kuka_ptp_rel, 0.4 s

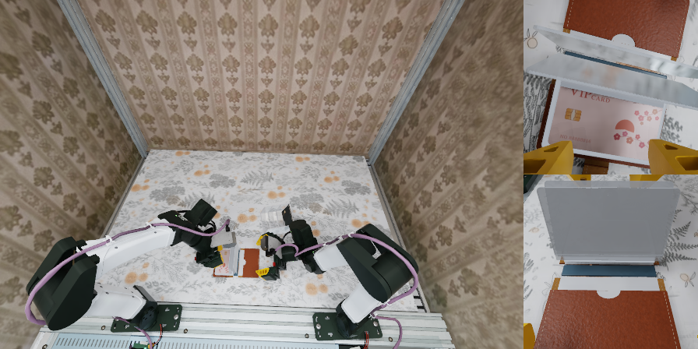R joints 29 94 21 33 -50 -34, 186 -32 41, -2 91 -41, 100 2 2, 92. L joints -38 79 45 -41 22 36, 182 103 64, -2 -44 -90, -96 -24 14, 42. Camera -116 -40 837, 65 1 -76, 3 -100 1

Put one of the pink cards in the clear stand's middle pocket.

R: PTP_REL {A1 0.09, A2 -0.12, A3 0.01, A4 -0.12, A5 0.09, A6 -0.08}
R: GRIP(93.2)
L: PTP_REL {A1 -4.78, A2 1.70, A3 1.03, A4 -0.36, A5 -6.72, A6 6.77}
L: GRIP(41.1)
